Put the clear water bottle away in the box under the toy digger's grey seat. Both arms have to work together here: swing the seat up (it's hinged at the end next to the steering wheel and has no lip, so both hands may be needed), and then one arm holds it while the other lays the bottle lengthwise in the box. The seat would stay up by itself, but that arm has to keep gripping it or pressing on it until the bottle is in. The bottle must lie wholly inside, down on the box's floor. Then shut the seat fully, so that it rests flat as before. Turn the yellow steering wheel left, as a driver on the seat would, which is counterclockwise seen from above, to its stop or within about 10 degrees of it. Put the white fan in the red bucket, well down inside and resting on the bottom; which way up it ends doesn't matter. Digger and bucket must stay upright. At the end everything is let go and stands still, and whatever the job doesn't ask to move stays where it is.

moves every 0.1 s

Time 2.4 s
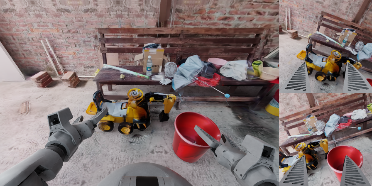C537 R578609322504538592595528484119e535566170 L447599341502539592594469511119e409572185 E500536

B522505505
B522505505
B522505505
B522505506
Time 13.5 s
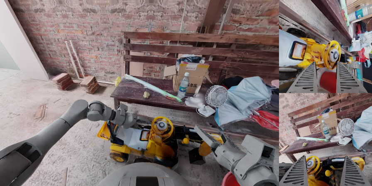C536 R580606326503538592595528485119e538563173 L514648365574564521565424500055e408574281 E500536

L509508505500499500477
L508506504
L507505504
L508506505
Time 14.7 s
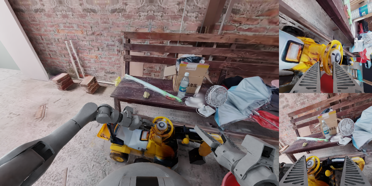C536 R580606326503538592595528485119e538563173 L522655366574563521565424500040e414577284 E500536

L502502504
L502502504
L502503503
L503503503
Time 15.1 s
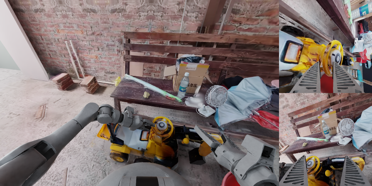C536 R580606326503538592595528485119e538563173 L524656367574563522565424500040e415577285 E500536

L503503503
L503503504
L503504504
L503503504
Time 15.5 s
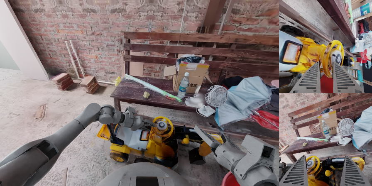C536 R580606326503538592595528485119e538563173 L525657367574563521565424500040e417577286 E500536

L503503503
L502503503
L502503503
L502502503
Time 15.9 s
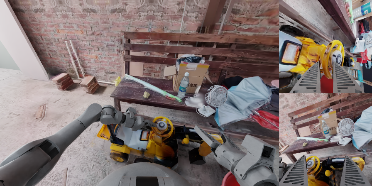C536 R580606326503538592595528485119e538563173 L526658368574563522565424500040e418578286 E500536

L501501503
L500501503
L499501502
L499501502
L499501502
L499501502
L499501502
L499501502
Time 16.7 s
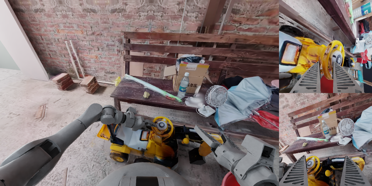C536 R580606326503538592595528485119e538563173 L526658368574563522565424500040e418578287 E500536

hold
hold
L500500500500500500460
L500500500500500500460
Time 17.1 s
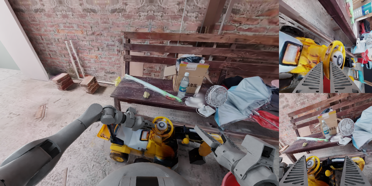C536 R580606326503538592595528485119e538563173 L526659368574564522565424500020e418578287 E500536

L501498500500500499482
L501498500500500499482
L501498500500500499482
L501498500
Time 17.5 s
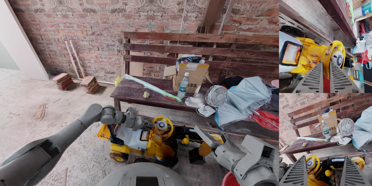C536 R580606326503538592595528485119e538563173 L526659368574564522565424500020e418578286 E500536

L501498500
L501498500
L501498500
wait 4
L501499498500496499490
L502499496500492499490
L503500493500487498490
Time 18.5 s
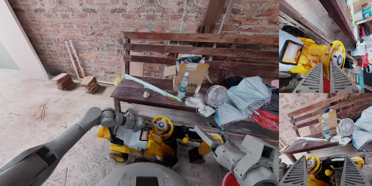C536 R580606326503538592595528485119e538563173 L526659368572563528565424505020e417581280 E500536

L505501490500484496490
L507501487500483495490
L508501485499482496490
L509501486499482496490
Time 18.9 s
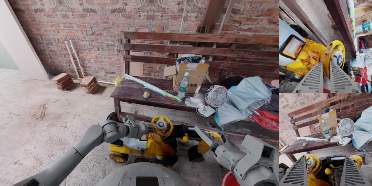C536 R580606326503538592595528485119e538563173 L527659365566560546558421520020e417591262 E500536

L509501487500482496490
L509501488500482496490
L509500488500483496490
L508500490499486497490
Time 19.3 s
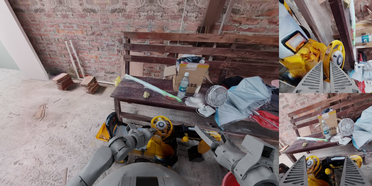C536 R580606326503538592595528485119e538563173 L530660362555557561548418533019e424598247 E500536

L507500492499488497490
L506500495500492498490
L505499496500494499490
L503499497
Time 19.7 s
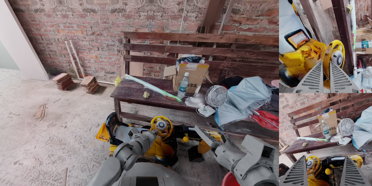C536 R580606326503538592595528485119e538563173 L531660360549556567542418538019e430601241 E500536

L502499498
hold
hold
L501499499500500500525
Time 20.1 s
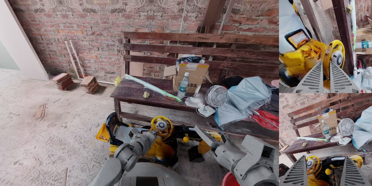C536 R580606326503538592595528485119e538563173 L532660360549556567542418538021e431601240 E500536

L500499500500500500525
L500500500500500500521
L499502499
L499502499
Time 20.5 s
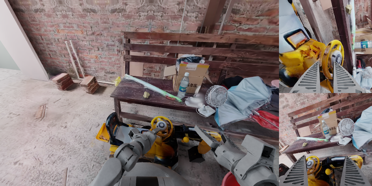C536 R580606326503538592595528485119e538563173 L532659360549555567542417538043e430601239 E500536

L499502499
L499502499
L499503499
L499502499
L489491486
L480480472
L476478464
L476479462
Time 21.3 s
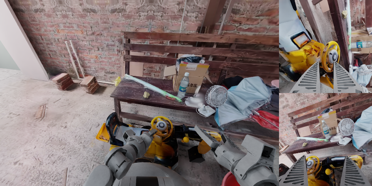C536 R580606326503538592595528485119e538563173 L524650350549555568541417537043e424598231 E500536

L486490476
L496501489
L498503498
L498502499
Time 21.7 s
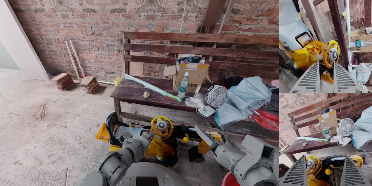C536 R580606326503538592595528485119e538563173 L522648346549555567542417538043e420596226 E500536

L498501500
L498501500
L498502500
L499502500
L499502500
L498502500
L498502500
L499502500
L499502500
L498502500
L498502500
L499502500
L499502500
L498502500
L498502500
L499502500
L499502500
L499502500
L499502500
L498502500
L499502500
L499501500
hold
L495502500500502502500e495498502
L484506502501506507500e485493508
L470510504503511513500e472486515
L454511506504515520500e461477521
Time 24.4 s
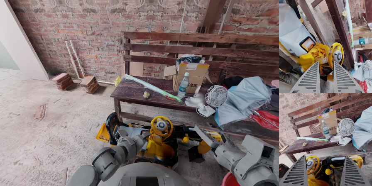C536 R580606326503538592595528485119e538563173 L513652347548560564556423531043e412591230 E500536

L438510508505518526500e454468525
L425504511505520530500e452459528
L415497513505520533500e454450529
L409486515505519534500e458444527
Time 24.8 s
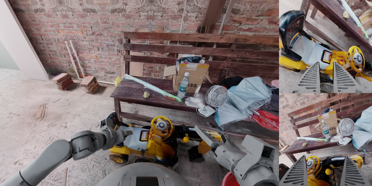C536 R580606326503538592595528485119e538563173 L481653353535574557588453507043e395575241 E500536

L409476516504518534500e465442524
L414469515503516532500e473444521
L426466513503512528500e481449516
L443471509502509522500e488460511
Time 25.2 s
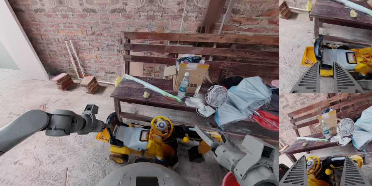C536 R580606326503538592595528485119e538563173 L449641359514581556599493487043e385555248 E500536

L466480505501506513500e494475506
L486491502500502506500e498490503
L498499500
hold
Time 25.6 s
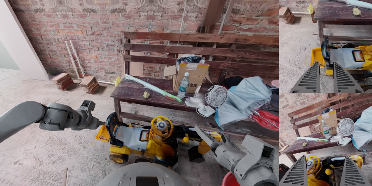C536 R580606326503538592595528485119e538563173 L443638360508582556599501484043e383550250 E500536

hold
hold
hold
R489511501497499501460
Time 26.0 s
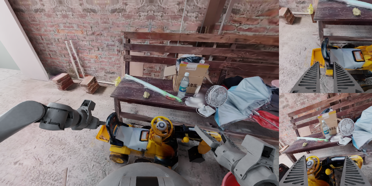C536 R579607326503539592595528485109e539564173 L443637360508582556599501484043e383550250 E500536

R479521503494498502460
R475526504493498502460e522514499
R483516504495498501460e526511496
R479516504495497501460
